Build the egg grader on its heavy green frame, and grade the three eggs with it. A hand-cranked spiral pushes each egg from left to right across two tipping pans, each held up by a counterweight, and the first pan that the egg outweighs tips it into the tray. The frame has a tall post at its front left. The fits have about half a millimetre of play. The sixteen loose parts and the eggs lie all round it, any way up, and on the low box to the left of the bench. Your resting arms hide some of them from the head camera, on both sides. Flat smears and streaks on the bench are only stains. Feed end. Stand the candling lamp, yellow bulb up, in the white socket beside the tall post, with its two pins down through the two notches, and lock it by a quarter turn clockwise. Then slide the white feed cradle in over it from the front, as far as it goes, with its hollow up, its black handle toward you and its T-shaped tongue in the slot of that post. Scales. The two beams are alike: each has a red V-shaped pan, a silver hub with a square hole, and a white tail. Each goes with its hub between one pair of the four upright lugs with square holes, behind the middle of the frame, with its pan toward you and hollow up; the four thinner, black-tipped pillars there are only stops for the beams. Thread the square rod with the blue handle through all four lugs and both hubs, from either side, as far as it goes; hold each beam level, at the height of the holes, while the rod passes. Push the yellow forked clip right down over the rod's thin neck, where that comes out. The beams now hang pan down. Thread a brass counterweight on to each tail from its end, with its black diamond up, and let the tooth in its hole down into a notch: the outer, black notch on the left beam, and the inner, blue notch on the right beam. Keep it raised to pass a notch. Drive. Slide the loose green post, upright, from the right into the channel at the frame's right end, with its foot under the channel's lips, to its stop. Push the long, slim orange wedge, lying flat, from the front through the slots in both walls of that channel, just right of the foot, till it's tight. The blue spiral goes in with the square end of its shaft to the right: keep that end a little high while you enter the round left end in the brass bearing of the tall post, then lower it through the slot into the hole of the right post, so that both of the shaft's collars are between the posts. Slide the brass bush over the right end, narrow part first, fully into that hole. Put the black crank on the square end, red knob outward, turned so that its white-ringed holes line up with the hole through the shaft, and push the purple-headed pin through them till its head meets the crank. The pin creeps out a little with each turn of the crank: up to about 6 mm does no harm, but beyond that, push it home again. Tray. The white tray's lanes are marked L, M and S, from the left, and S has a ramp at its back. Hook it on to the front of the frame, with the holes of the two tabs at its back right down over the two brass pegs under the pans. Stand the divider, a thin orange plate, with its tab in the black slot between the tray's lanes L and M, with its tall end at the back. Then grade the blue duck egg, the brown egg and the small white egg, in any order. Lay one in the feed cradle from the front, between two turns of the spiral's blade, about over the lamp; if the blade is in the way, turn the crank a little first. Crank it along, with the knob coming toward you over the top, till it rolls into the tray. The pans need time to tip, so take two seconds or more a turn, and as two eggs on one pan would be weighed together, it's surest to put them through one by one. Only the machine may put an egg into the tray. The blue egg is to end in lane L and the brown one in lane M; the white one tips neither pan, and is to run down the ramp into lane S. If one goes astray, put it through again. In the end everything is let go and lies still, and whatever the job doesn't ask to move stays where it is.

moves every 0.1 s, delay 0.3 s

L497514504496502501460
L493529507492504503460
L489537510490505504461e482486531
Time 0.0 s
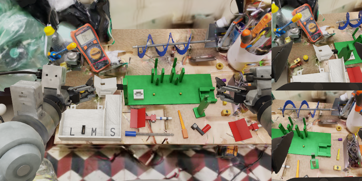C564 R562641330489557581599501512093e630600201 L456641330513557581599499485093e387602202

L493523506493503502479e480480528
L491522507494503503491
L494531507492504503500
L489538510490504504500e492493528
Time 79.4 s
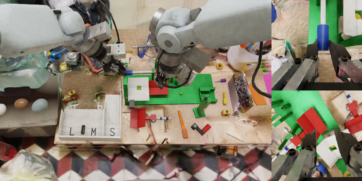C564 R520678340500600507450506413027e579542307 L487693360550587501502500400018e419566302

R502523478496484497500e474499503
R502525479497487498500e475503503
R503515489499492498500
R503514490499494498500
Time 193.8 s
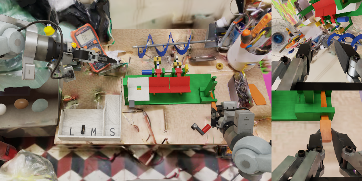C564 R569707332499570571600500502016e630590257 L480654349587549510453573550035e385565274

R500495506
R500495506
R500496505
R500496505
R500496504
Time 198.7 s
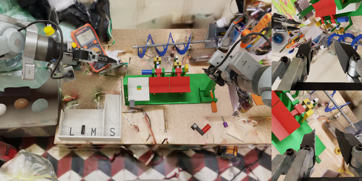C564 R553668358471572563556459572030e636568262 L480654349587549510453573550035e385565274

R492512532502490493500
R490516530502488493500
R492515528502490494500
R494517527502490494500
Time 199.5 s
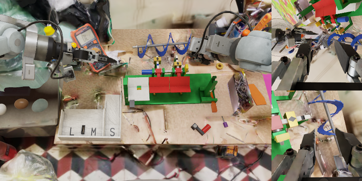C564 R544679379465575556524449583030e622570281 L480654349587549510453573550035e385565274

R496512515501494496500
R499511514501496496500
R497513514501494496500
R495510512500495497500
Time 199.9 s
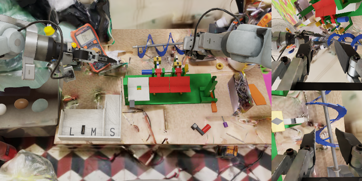C564 R540685387463576553510446584030e612573289 L480654349587549510453573550035e385565274

R499508511500496497500
R499508510501496497500e489508504
R498508509501496498500e490509503
R498506506
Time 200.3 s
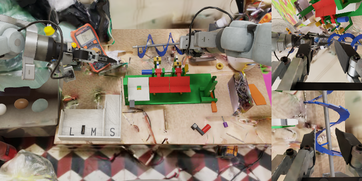C564 R539689391463578551502446584030e607575292 L480654349587549510453573550035e385565274

R499503507500498499500
R498503506500498498500
R498504507501498498500
R498505506501497499500
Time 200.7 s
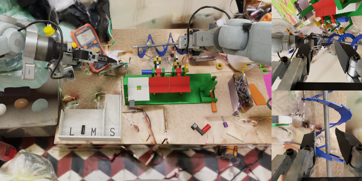C564 R538691393463578550497446584030e603577294 L480654349587549510453573550035e385565274

R499505504
R501503502
hold
hold
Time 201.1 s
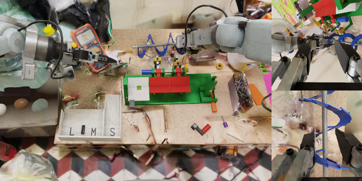C564 R537693396462578549494445583030e600578295 L480654349587549510453573550035e385565274

hold
R497507504
R494512508
R495511507
R498508507
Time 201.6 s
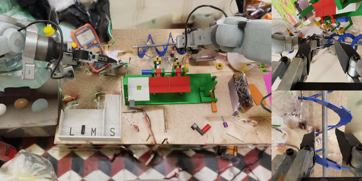C564 R537694397462578549494445583030e598579296 L480654349587549510453573550035e385565274

R498507507
R496507506
R497505505
R499504505
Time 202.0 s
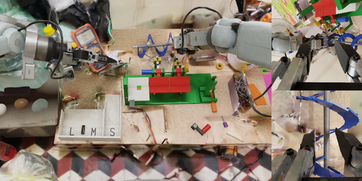C564 R535698399463579549493445583030e593583297 L480654349587549510453573550035e385565274

R498504505
R497505504
R497505504
R499503503500500499470
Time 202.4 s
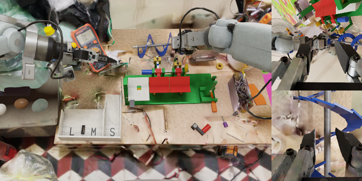C564 R534701400463579549493445583030e589585297 L480654349587549510453573550035e385565274

R500501502500500500470
R500500501500500500479
R501501500500500500491
R501501499500500500491
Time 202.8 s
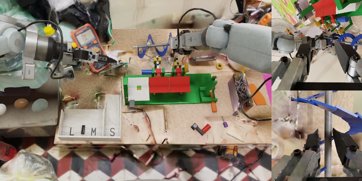C564 R533702401462579549493445583015e587587298 L480654349587549510453573550035e385565274

R501501499500500500491
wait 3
R501486495
R501471491
R499458487504500500491
R494454483507500500491
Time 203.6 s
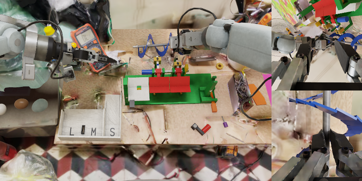C564 R534701400463579549493445583010e590584297 L480654349587549510453573550035e385565274

R490454471510499500491
R489449467513499500491
R489451460515499501491
R489455456515499501491e538492471
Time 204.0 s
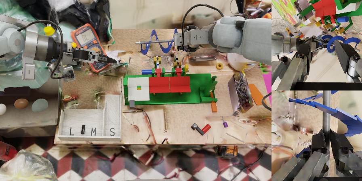C564 R535684395466574557494437578010e605575293 L480654349587549510453573550035e385565274

R489474454512499500491
R489488458510499501491
R491497466507499500491
R496501466507500500491
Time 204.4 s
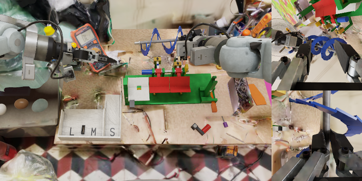C564 R534668380467561572493422562010e619570284 L480654349587549510453573550035e385565274

R496499466510500500491
R497504473505500500491
R497508477504500500491
R498505480508501500491
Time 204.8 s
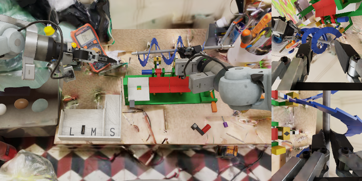C564 R532667367467551580492414551010e623574278 L480654349587549510453573550035e385565274

R499509481504500500491
R498510482503500500491
R498504487506501500491
R499509486503500499491
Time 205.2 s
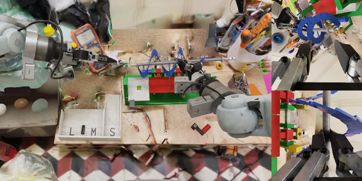C564 R532671357467546582492412546010e624579275 L480654349587549510453573550035e385565274

R498507490503500500491
R500503494504500500491
R499506491503500500491
R500503495
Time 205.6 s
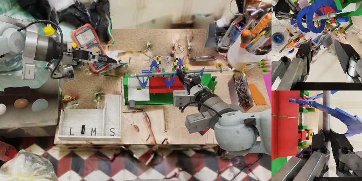C564 R531673353468541585492409540010e624584273 L480654349587549510453573550035e385565274

R499503495502500500491
R499501497
R499503495502500499491
R499502496503501499491
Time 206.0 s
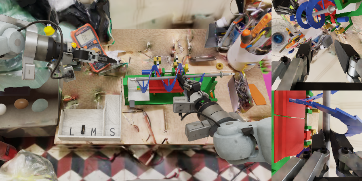C564 R531675349468538587492408538010e623587272 L480654349587549510453573550035e385565274

R498502496
hold
R500497503
R500497503
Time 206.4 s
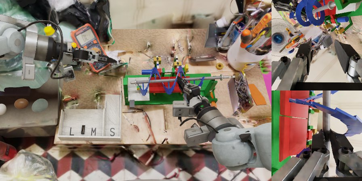C564 R531677347468537588491407536010e622589271 L480654349587549510453573550035e385565274

R500497503
R500497503
R500498503
R500498502
R500499501
R499499501
hold
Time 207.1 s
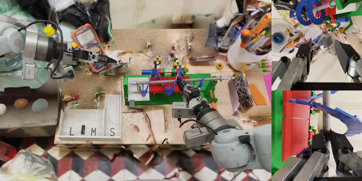C564 R531677347469536588492407536010e622589271 L480654349587549510453573550035e385565274

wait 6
R497500501502499500491
R494500502503499499491
R495502500
R497501499
R498500499
R497500499
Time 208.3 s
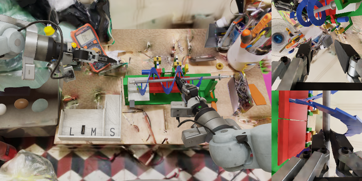C564 R529676348468534588491406533010e621590271 L480654349587549510453573550035e385565274

R496501499
R496501499
R497501499
R496501499
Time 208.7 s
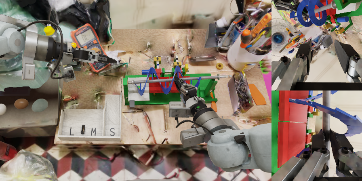C564 R529676348468534589491406533010e620591272 L480654349587549510453573550035e385565274

R495501499
R495501498
R495501498
R499501498
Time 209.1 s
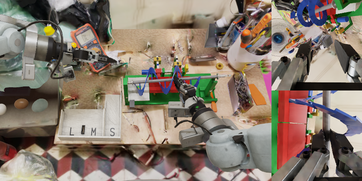C564 R528676348469534589490406532010e620591272 L480654349587549510453573550035e385565274

R499501498
R499502498
R499502498
R499501498
R500501498
R500501498
R499501498
R499501498
R500501498
R500501498
R499501498
R499501498
R500501498
R500501498
R499501498
R500502498
R500502498
R500501498
R500501498
R500501498
R499501498
R499502498
R497502499
R494502498
R494502498
R494502498
R493501499
